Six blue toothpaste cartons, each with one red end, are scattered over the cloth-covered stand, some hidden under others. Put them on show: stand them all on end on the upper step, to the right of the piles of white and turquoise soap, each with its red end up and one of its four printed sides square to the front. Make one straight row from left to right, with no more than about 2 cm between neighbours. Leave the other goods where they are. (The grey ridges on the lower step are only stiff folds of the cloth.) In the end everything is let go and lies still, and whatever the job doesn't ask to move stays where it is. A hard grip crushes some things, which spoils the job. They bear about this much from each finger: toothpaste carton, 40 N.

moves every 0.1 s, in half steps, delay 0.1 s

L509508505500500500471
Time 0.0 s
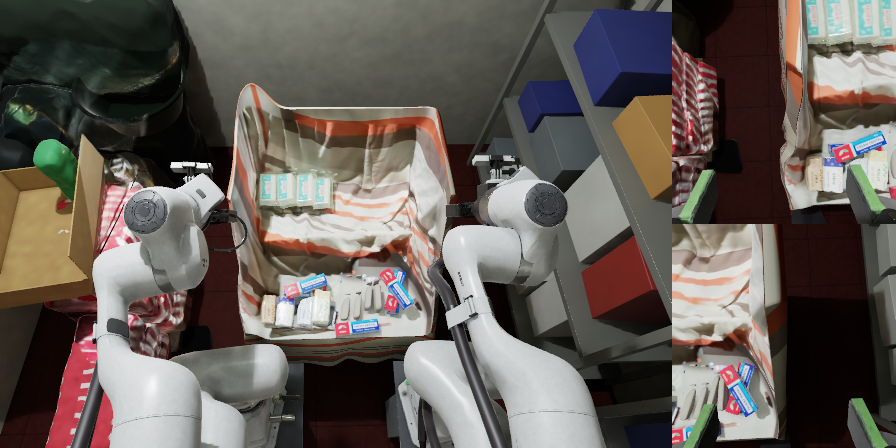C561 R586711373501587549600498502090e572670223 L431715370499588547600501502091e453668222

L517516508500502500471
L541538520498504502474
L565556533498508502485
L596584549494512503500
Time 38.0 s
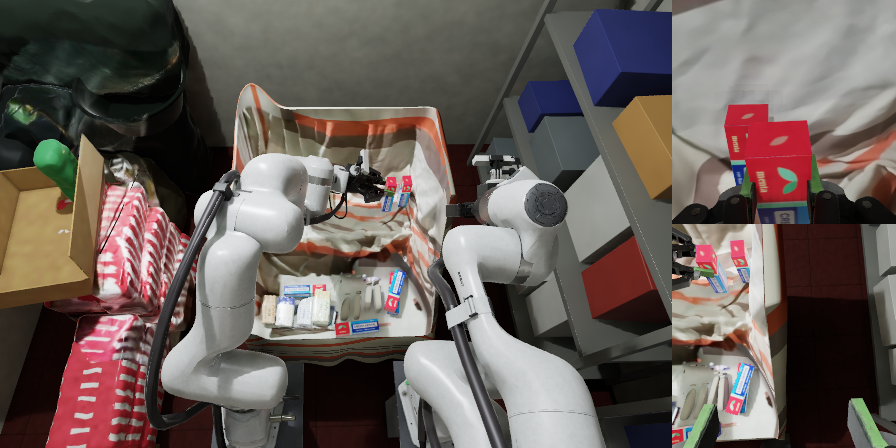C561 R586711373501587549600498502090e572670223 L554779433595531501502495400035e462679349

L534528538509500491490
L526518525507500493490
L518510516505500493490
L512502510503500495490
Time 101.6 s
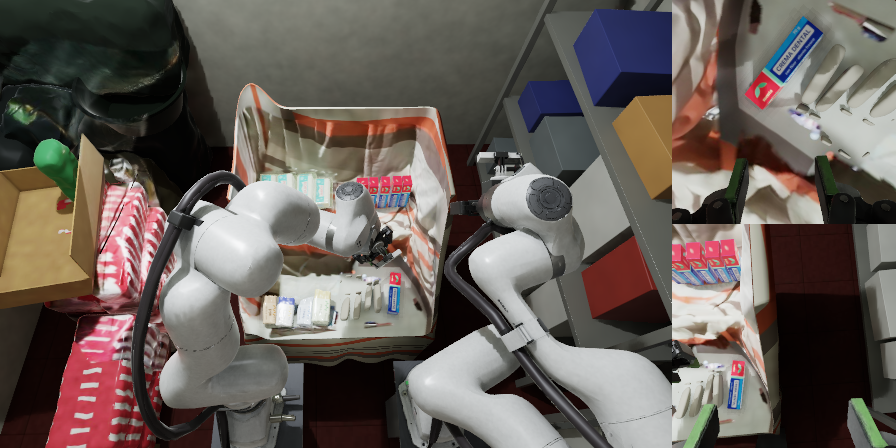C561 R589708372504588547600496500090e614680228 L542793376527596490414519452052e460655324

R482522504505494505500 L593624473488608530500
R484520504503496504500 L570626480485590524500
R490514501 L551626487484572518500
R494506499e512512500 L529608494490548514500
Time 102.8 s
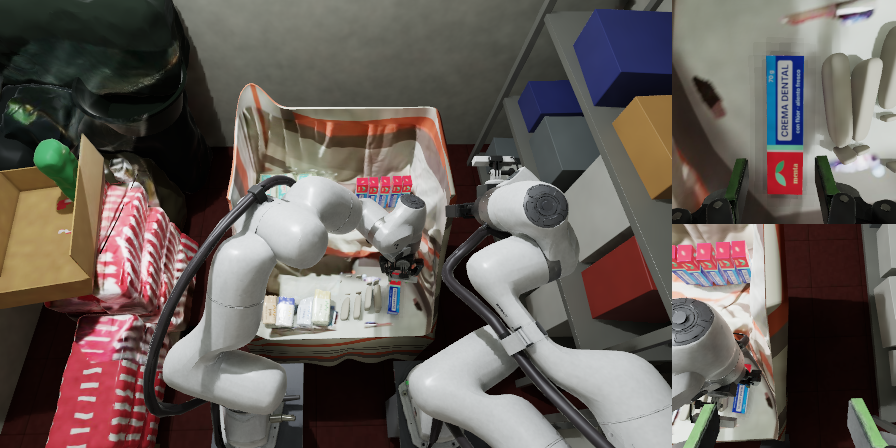C561 R586711373501587549600497503090e616682228 L558818369500596472401503510052e477680344

L498510498503506504500
R504498499 L498508500
R504498499 L498504500
R504498499
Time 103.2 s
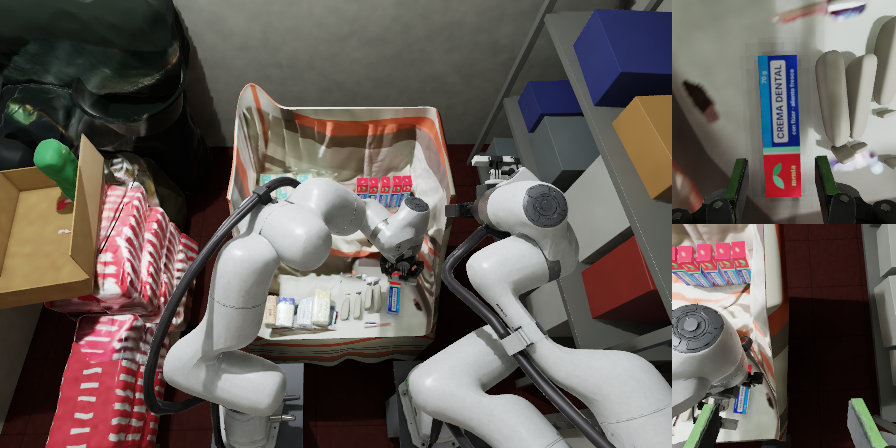C561 R586711373501587549600498502090e616682228 L558819369497596474401501514052e479680343

R504498499
hold
hold
hold
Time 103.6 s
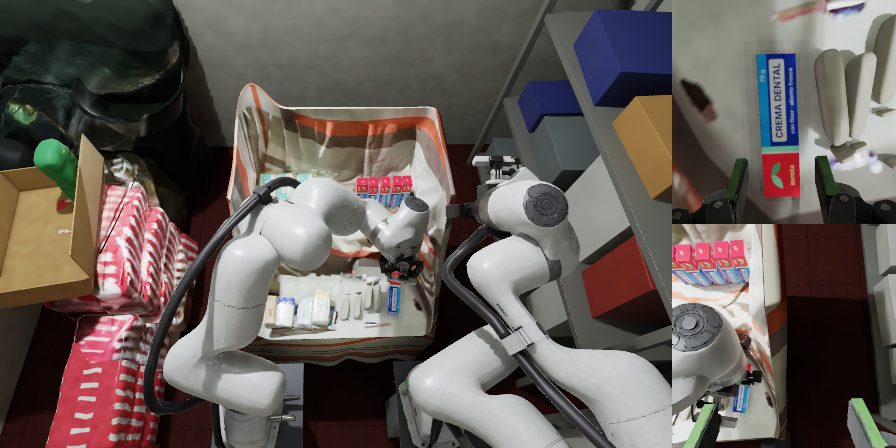C561 R586711373501587549600498502090e616682228 L558819369497596474401501514052e479680344

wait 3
L501510496
L501520492
L502544484498498502500
L501566478
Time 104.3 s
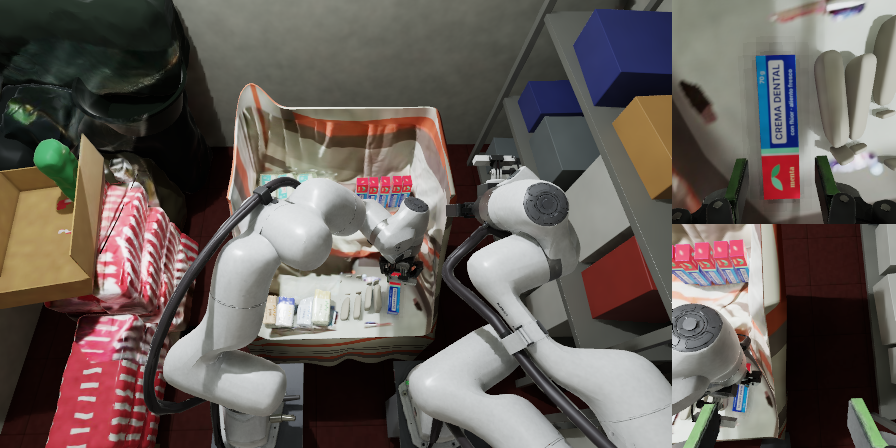C561 R586711373501587548600497502090e616682228 L557820369497596473401501514052e479681344

L503572479
L510570482
L512558488502494502500
L511548494504494501500
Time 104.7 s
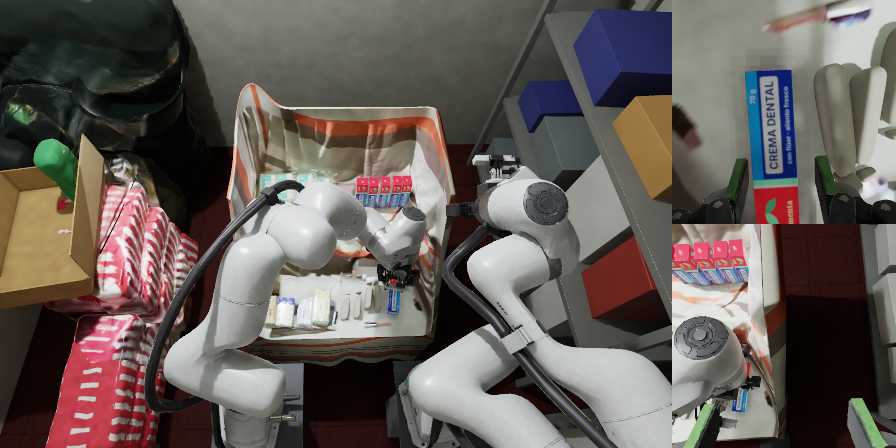C561 R587711373502588548600497502090e616681228 L556829365495596471401500515052e481686346

L512542496504494501500
L512540496506494499500
L512534498506494499500
L510530499504494499500
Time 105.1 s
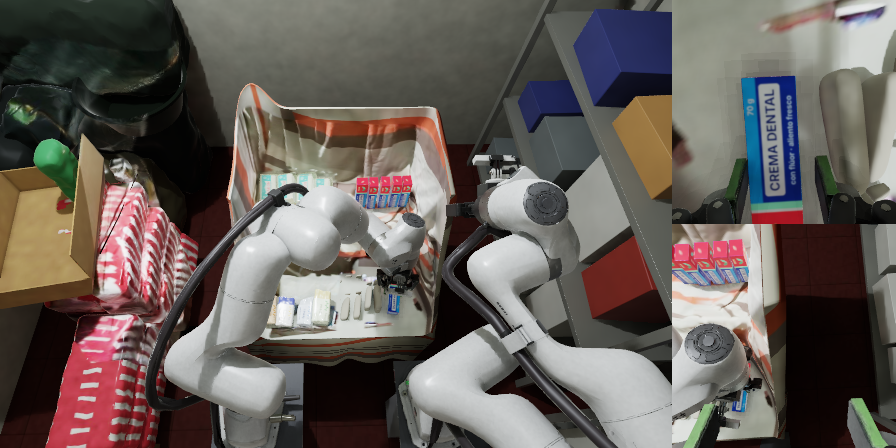C561 R587711373502588548600497502090e616681228 L556835363495596471401499516052e483689347

L510522501504494499500
L510516503504494499500
L511510505506494499500
L511506505506494499500
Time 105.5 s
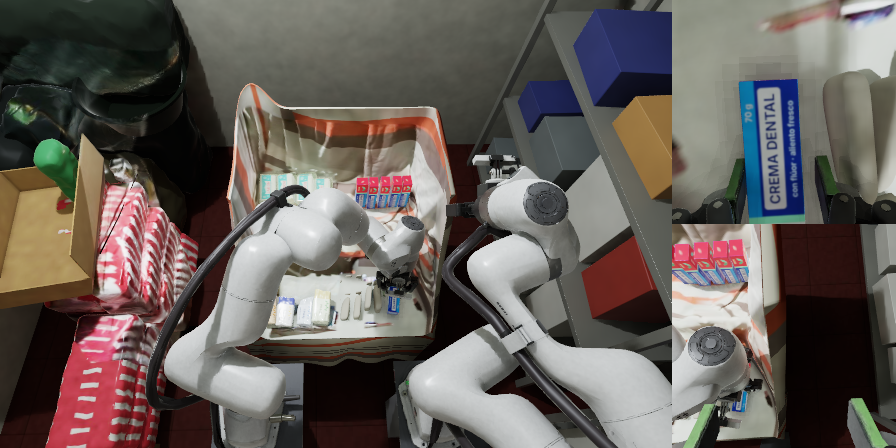C561 R587711373502588548600497502090e616681228 L556838363495596471401499515052e484691347

L510506503506494499460
L508506503504494499460
L506506501504496499460
L504504501502498500462
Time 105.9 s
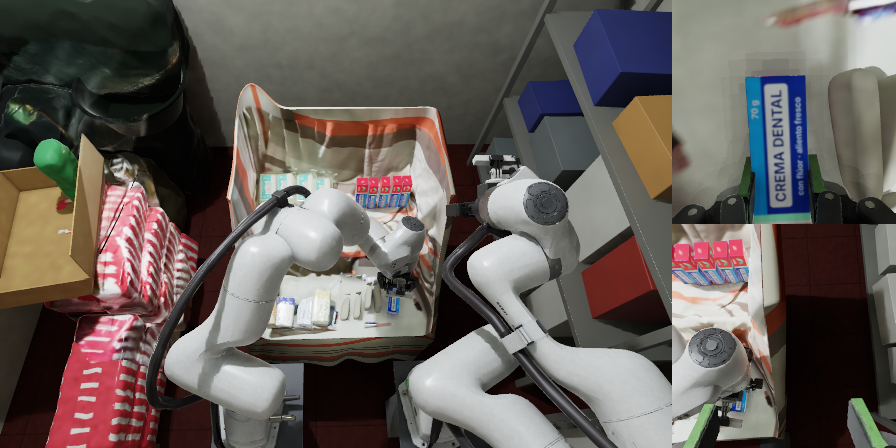C561 R587711373502588548600497502090e616681228 L557838363495596472401499514037e484691347

L502504500502498500465
L502504500502498500465
L502496502502498500465
L503488504
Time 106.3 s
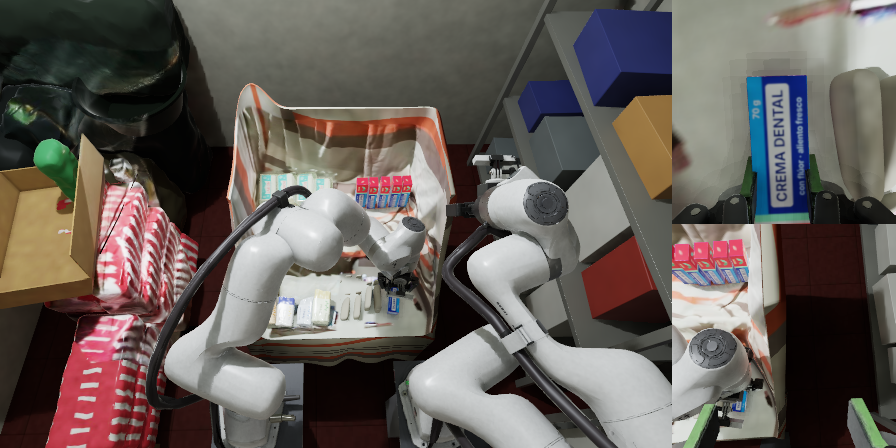C561 R587711373502588548600497502090e616681228 L557838363495596472401499514035e484691347

L503466506
L501446510
L501426510
L497412506
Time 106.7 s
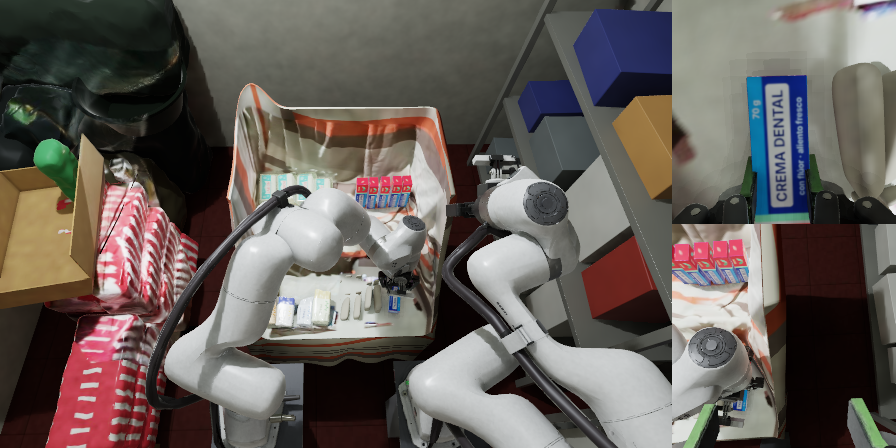C561 R586711373502588548600497502090e616681228 L558836365496596474401500513035e484690347

L492416501
L487426494494498503490
L482444488492498503490
L481458482492498501490
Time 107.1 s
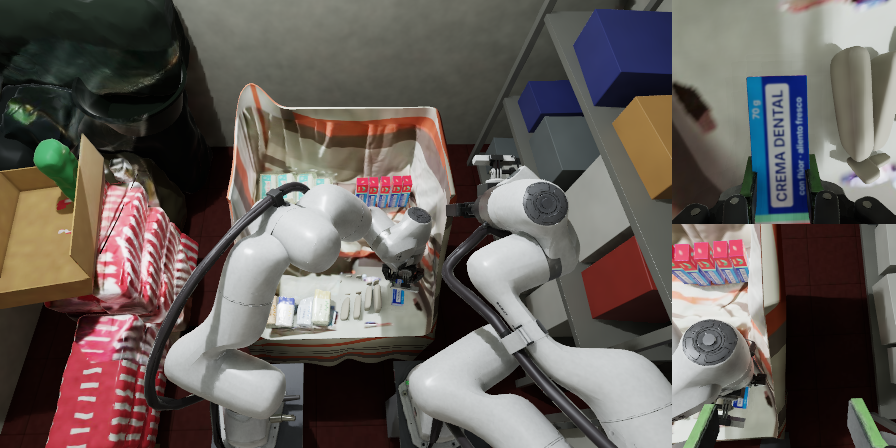C561 R586711373502588548600497502090e616681228 L560828368496597476401499514035e483686345

L481470480492498501490
L483474478492498501490
L483476480492498501490
L485476480492498501490
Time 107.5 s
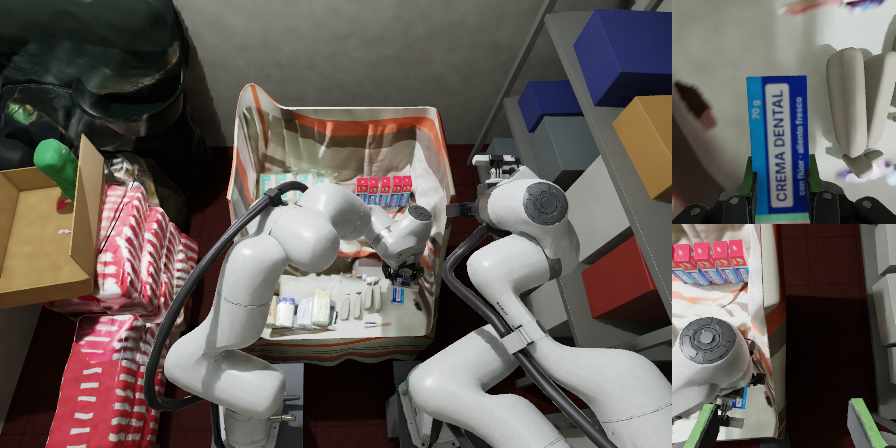C561 R586711373502587548600497502090e616681228 L560826368496597476401499514035e482684344

L485476482494498501490
L485476482494498501490
L486478486
L488482490
L491490495
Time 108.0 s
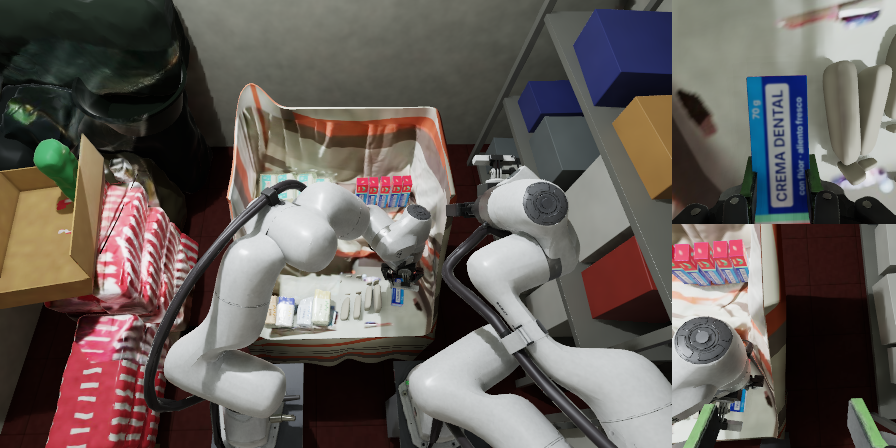C561 R586711373502587548600497502090e616681228 L558824366496596474401499512035e481683344

L496496499
L500502500
L504504501
L504504501
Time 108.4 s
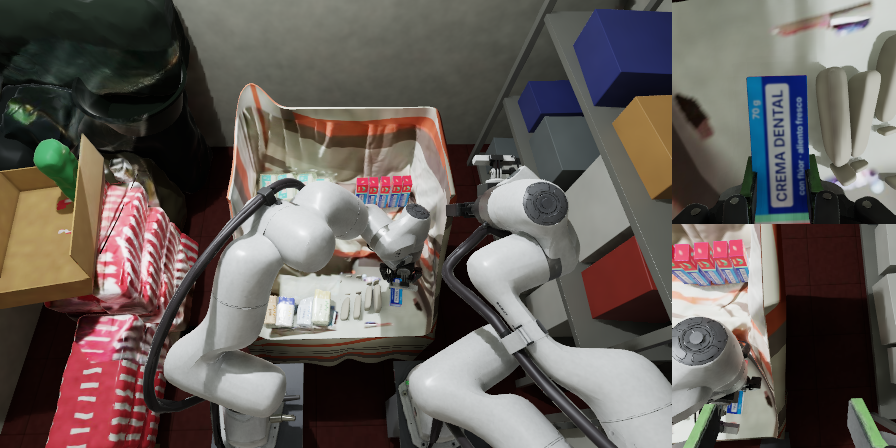C561 R586711373502587548600497502090e616681228 L557822365495596473401498512035e480681343

L504504501
L504504501
L504504501
L504504501
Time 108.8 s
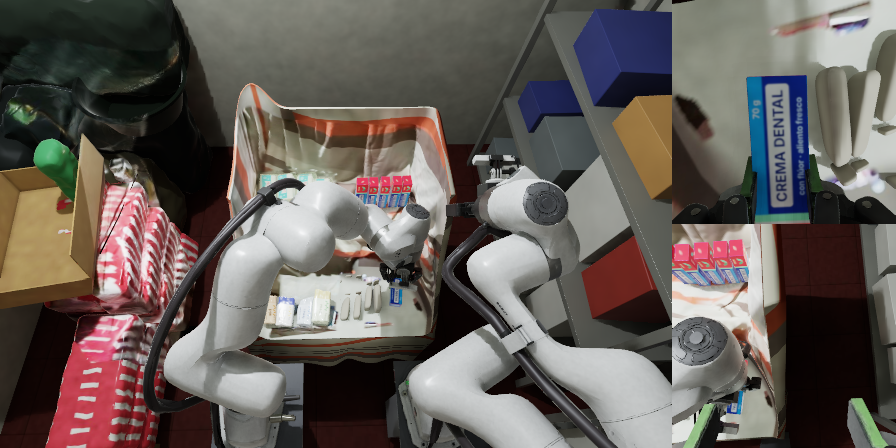C561 R586711373502587548600497502090e616681228 L557823365495596473401499513035e480681343

L504504501
L504504501
L504504501
L504504501
L504504501
L505504503
L505504503
L505502503
L505502503
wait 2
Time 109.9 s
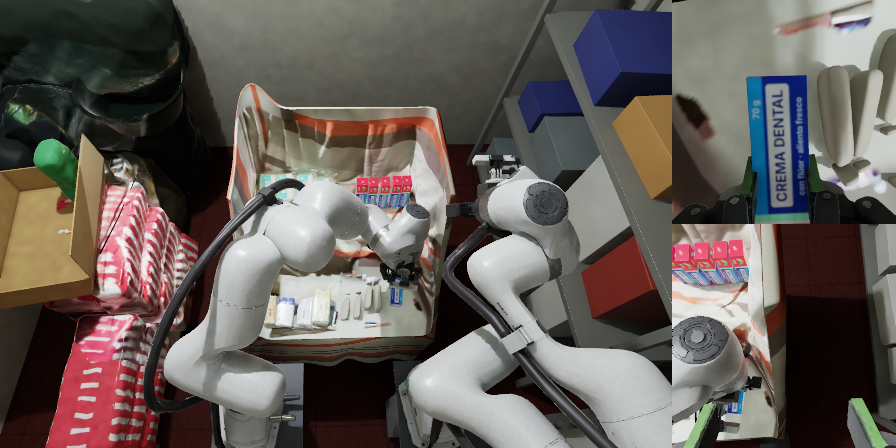C561 R586711373502587548600497502090e616681228 L558823365496596473401499513035e481682344

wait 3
L496488503
L493476505
L474444518506500501490
L456412530512500502490
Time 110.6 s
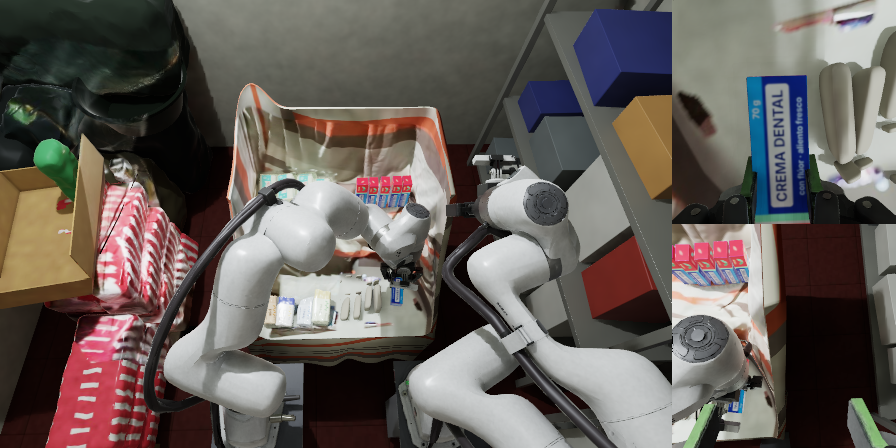C561 R586711373502587549600497502090e616681228 L558823366496596473401500513035e480681343

L423380555527498502490
L391360570537498505490
L363362588547498505490
L346372598556498508490
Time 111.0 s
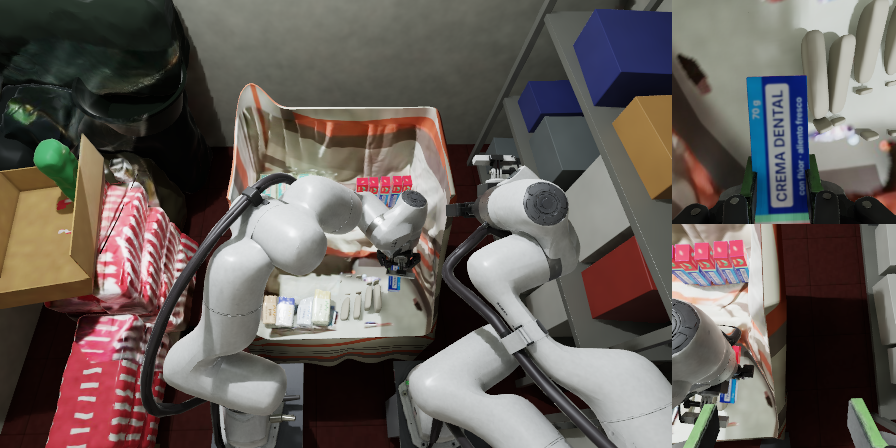C561 R586711373501587549600497502090e616681228 L553809376498599484401500511035e475672338

L337392608564496507490
L340406609568494507490
L355422601569492504490
L372434593567492503490
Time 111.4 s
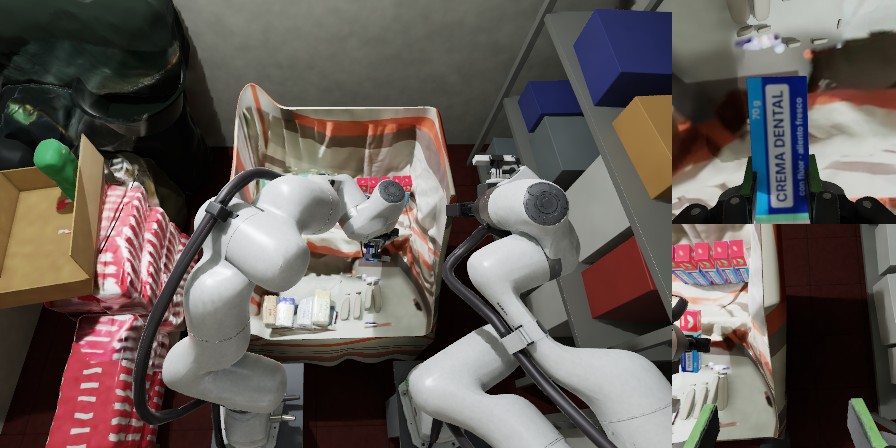C561 R586711373501587548600497502090e616681228 L534794397496599515401495510035e468658326

L399450573563492499490
L425460559556492498490
L448470546552492497490
L459476542550494495490
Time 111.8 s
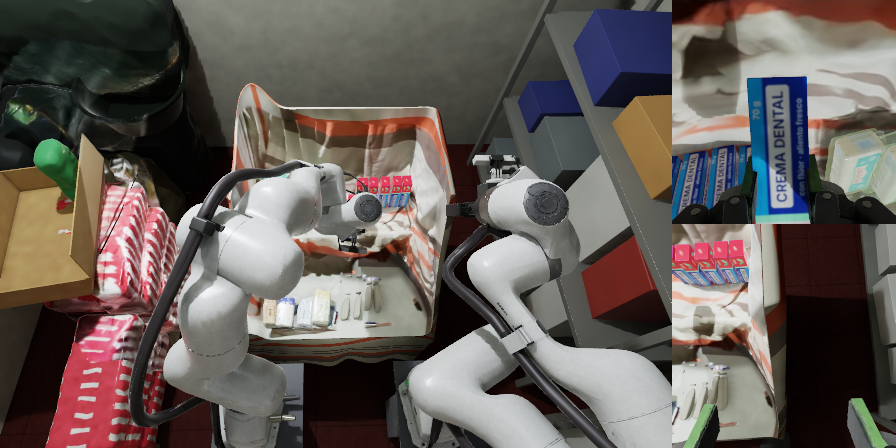C561 R586711373501587548600497502090e616681228 L518787412494589546401491505035e465654320

L470480547551494493490
L475480554555496492490
L481488569567494491490
L489496580577496489490
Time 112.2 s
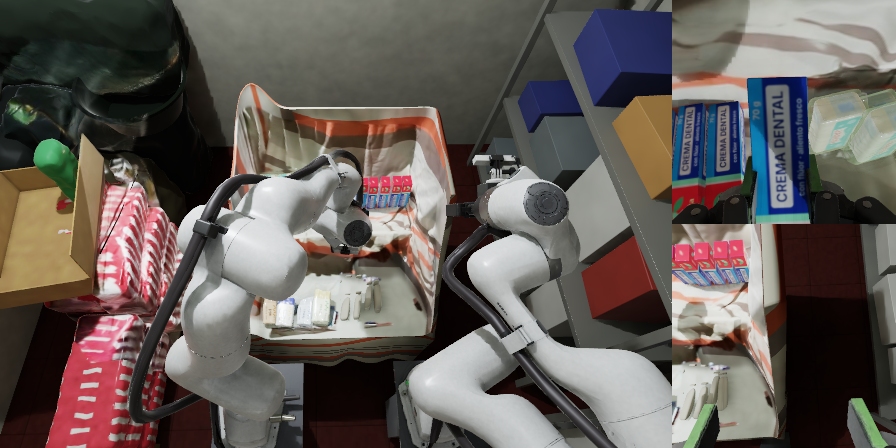C561 R586711373501587548600497502090e616681228 L512784419494573568400491501035e467654320

L503512580579498487490
L517524576579502485490
L524544567557502488490
L525560563537504489490
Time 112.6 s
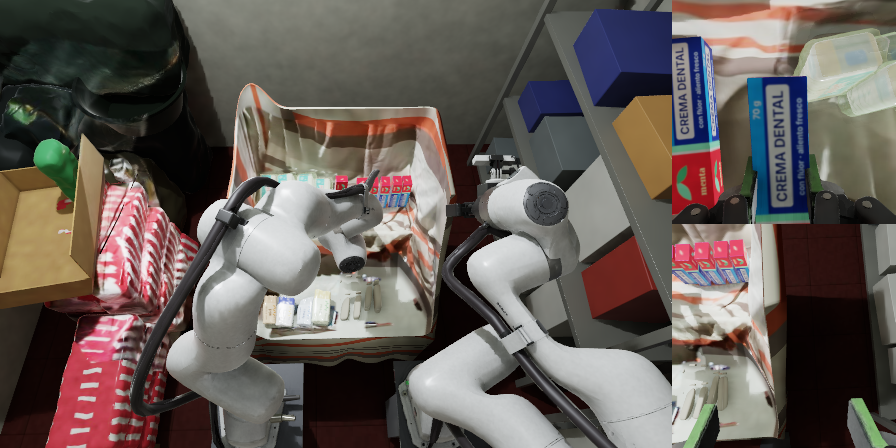C561 R586711373501587548600497502090e616681228 L511783432494540591400494496035e473660325

L523558551519504491490
L520550542511504492490
L514536526505504493490
L510524515503504494490
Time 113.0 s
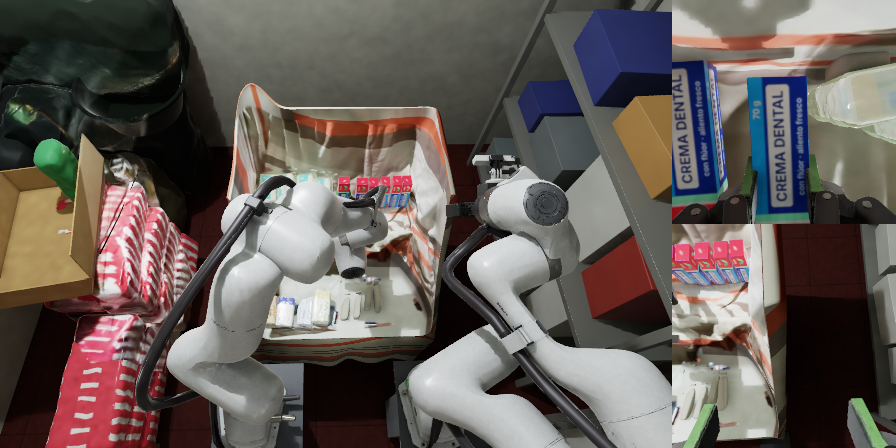C561 R586711373501587548600497502090e616681228 L513792438494530595400496495035e478669334

L507512507503504495490
L505506503503504495490
L502502502
L502502500
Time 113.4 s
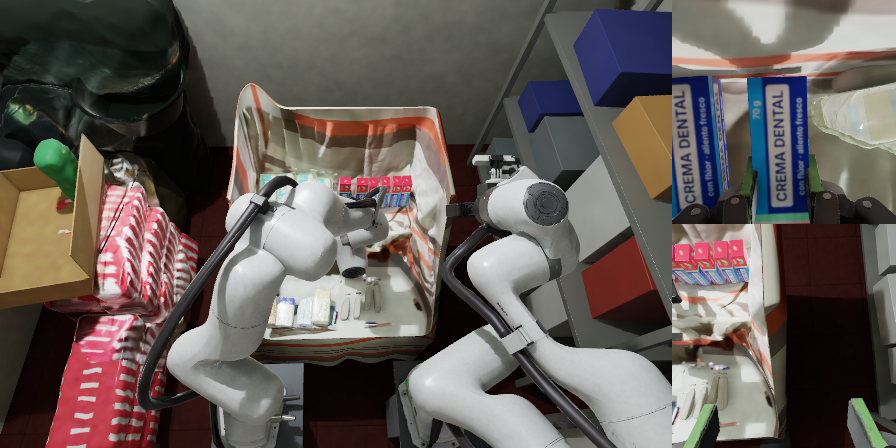C561 R586711373501587548600497502090e616681228 L514794440495529595400497495035e480671336

hold
L502504498
L500504498
L497504496
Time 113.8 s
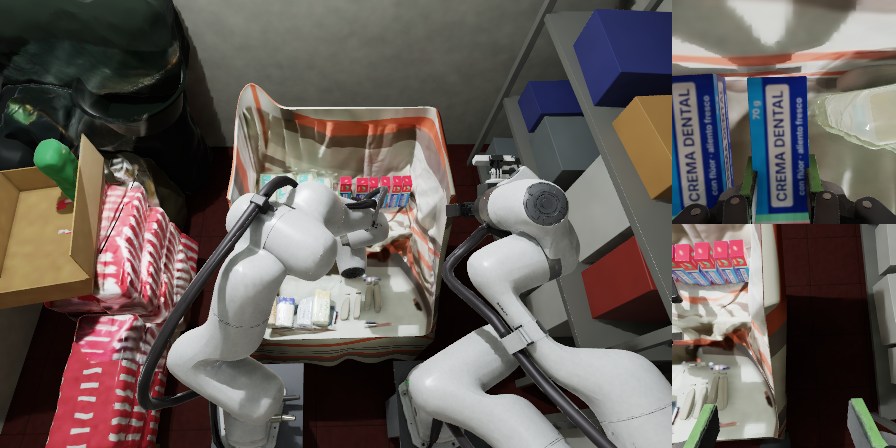C561 R586711373501587548600497502090e616681228 L515794440496528596400498497035e480671336

L495502497
L494500497
L495498497
L497498496
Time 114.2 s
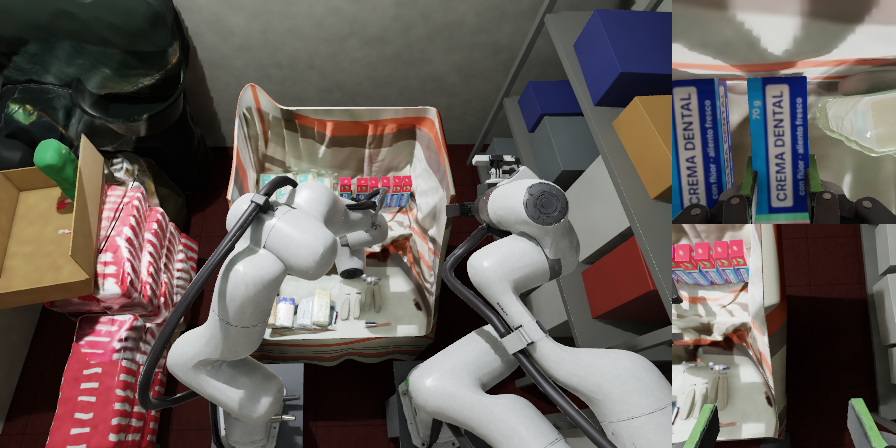C561 R586711373501587548600497502090e616681228 L514794440497528596400499497035e480672336

L500496498
L502496498
L502496498
L500496498
L500496498
L498496498
L498496498
L500496498
L500496500
hold
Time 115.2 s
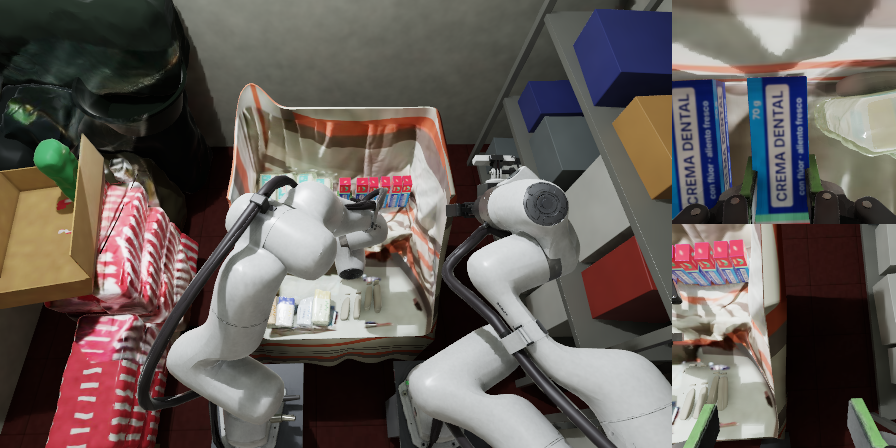C561 R586711373501587548600497502090e616681228 L514794440497528596400499497035e479672336

hold
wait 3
L504504499
L508506501
L508508501
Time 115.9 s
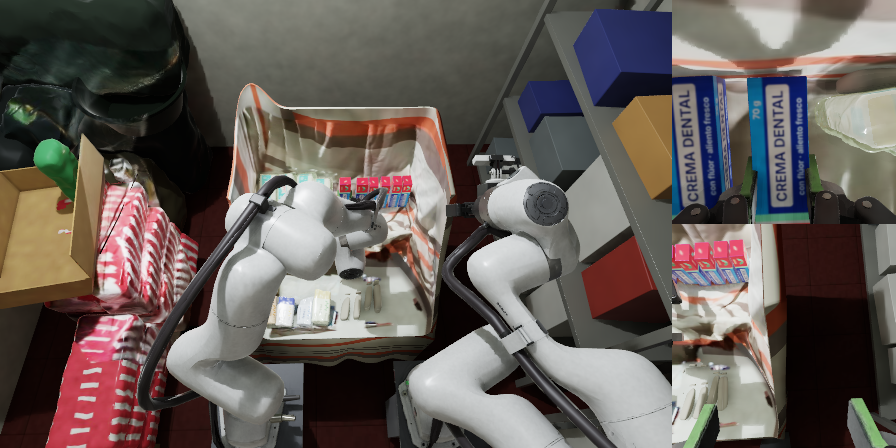C561 R586711373501587548600497502090e616681228 L514794439497528596400499497035e479671336

L506510501
L502508502
L500508502
L498508502498498502514
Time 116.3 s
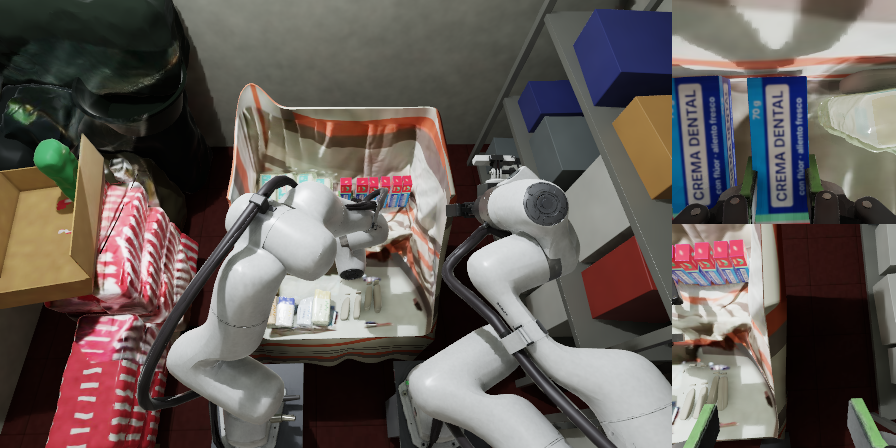C561 R586711373501587548600497502090e616681228 L515794439497528596400499498035e479671336

L498508502498498502510
L498506502498498502510
L496504501
L497502496
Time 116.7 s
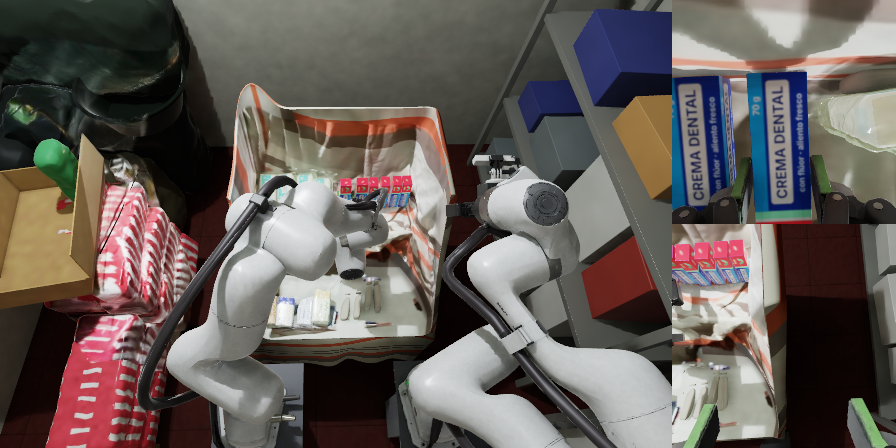C561 R586711373501587548600497502090e616681228 L515794439497528596400499498045e479671336

L497498494
L497488478
L499478464
L498448430498500500500
L498420399496500501500
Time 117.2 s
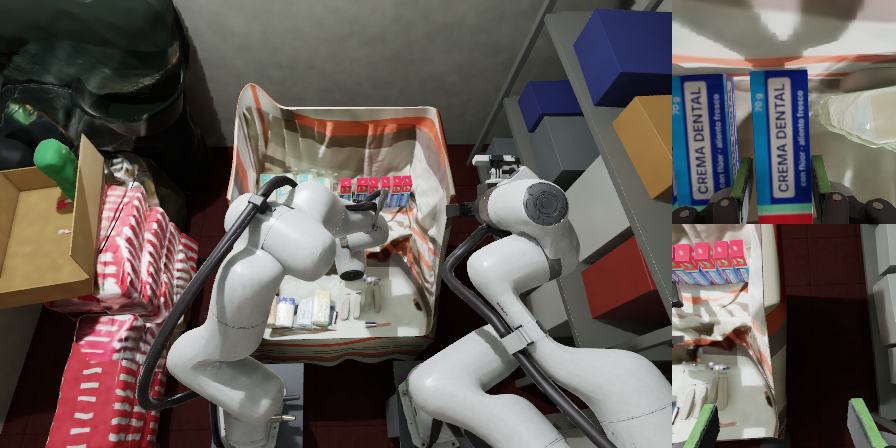C561 R586711373501587548600497502090e616681228 L516793437498529596400499498045e479669334

L506396374486506502540
L516378358476514503540
L534370354466522503540
L544366352460524502532
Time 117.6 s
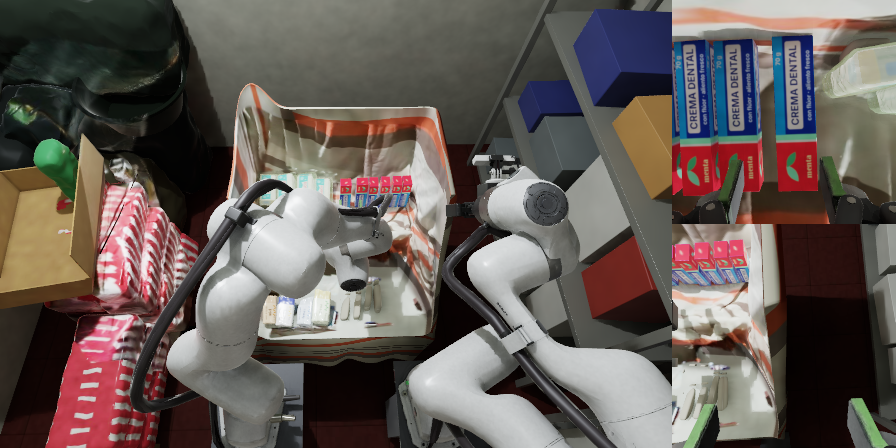C561 R586711373501587548600497502090e616681228 L519782422503536593400500503063e473658322

L551372362462524501522
L559382371466524501512
L554436424472520500500
L549486473478514499500
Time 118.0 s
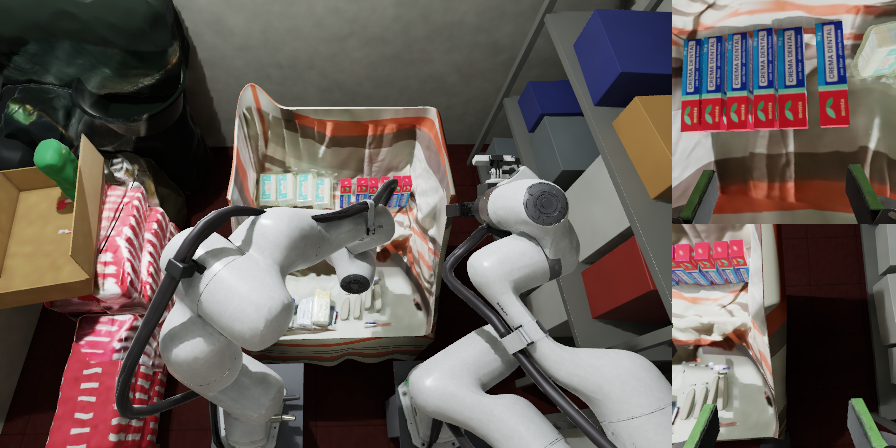C561 R586711373501587548600497502090e616681228 L529764403515552584401501516091e464646301

L531524508484508500500
L523544523486502502500
L519542524490502501500
L521530519492502501500
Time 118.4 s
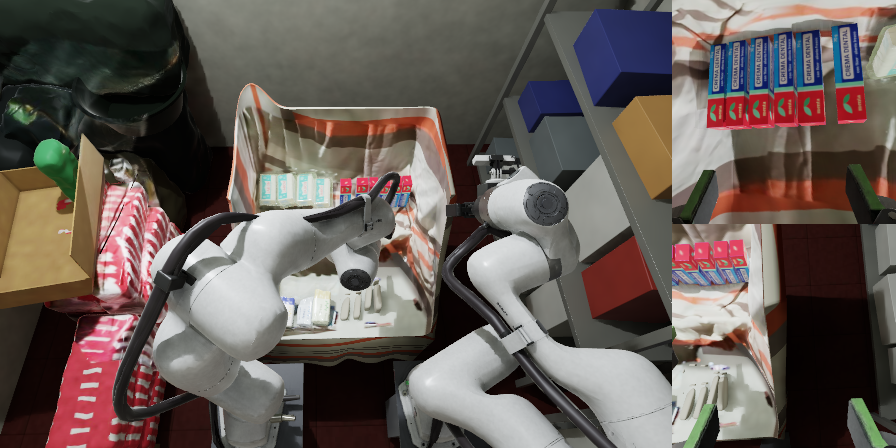C561 R586711373501587548600497502090e616681228 L532762401518556581402502520091e462645299

L518520514494502499500
L518510512
L516506510
L516506510
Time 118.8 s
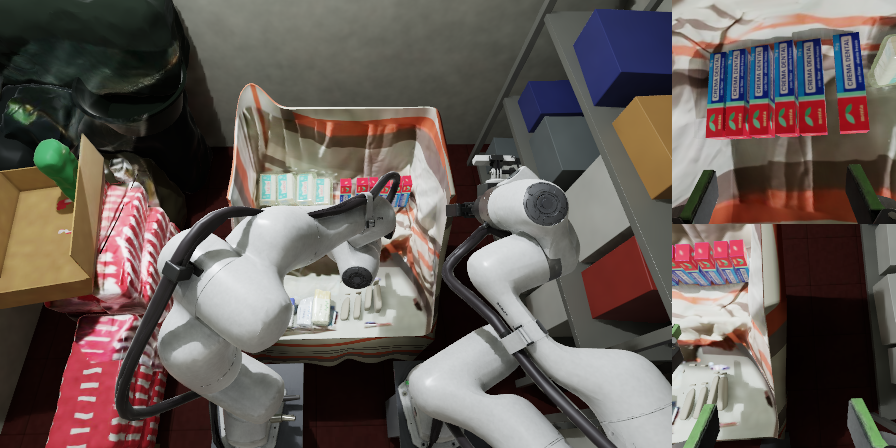C561 R586711373501587548600497502090e616681228 L533765402517558580402502520091e463646301

L513508508
L509508507
L505506505
L500504502
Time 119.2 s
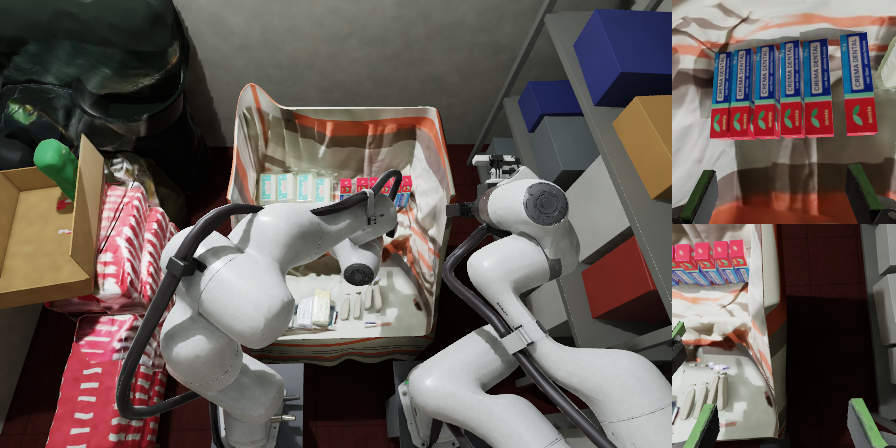C561 R586711373501587548600497502090e616681228 L534765403519559579402503521091e464646303

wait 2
L498496498
L498496498
L498496498
L500496498
L500496498
L500496498
L500496498
L500496498
L500496498
L500496498
L500496498
hold
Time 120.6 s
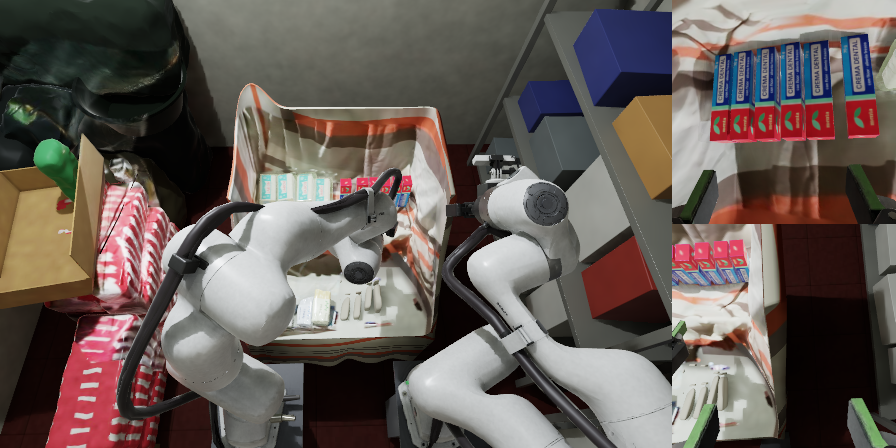C561 R586711373501587548600497502090e616681228 L535766403519559579402503521091e464647304

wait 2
L497502496
L497502496
L497502496
hold
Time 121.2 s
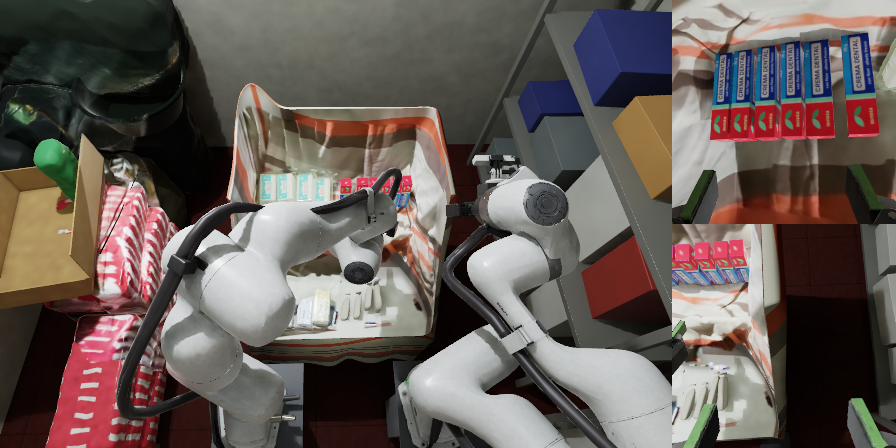C561 R586711373501587548600497502090e616681228 L535765403519559579402503521091e464647303

hold
hold
hold
hold
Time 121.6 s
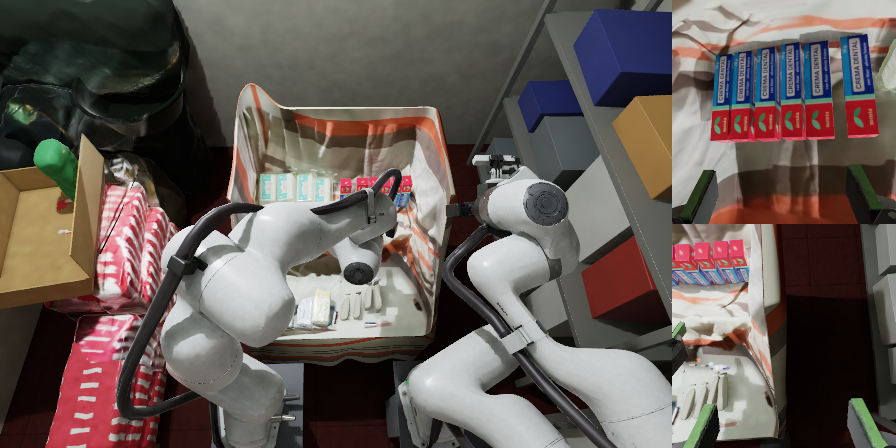C561 R586711373501587548600497502090e616681228 L534766403519559579402503521091e464646303

hold
hold
hold
hold
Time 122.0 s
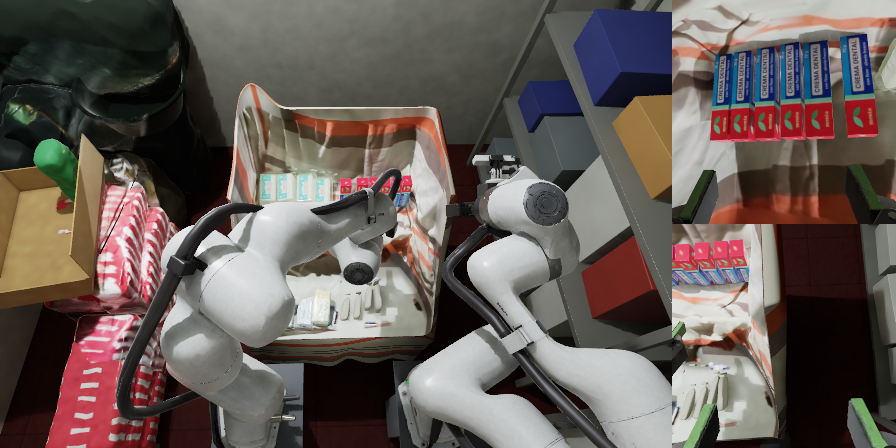C561 R586711373501587548600497502090e616681228 L534765403519559579402503521091e464646303

done
